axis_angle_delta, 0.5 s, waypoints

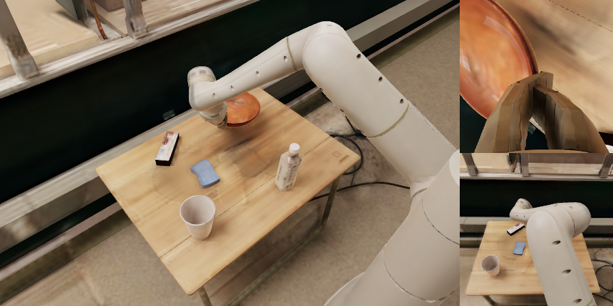R 744 -47 118, 20 -42 -88, -38 80 -47, 8. Camera 20 542 952, 52 -45 -73, -65 -76 0

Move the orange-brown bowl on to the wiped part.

position: 7.0 3.5 -6.2; rotation: 0.00 -0.01 1.00 19.6; gripper: 0.0
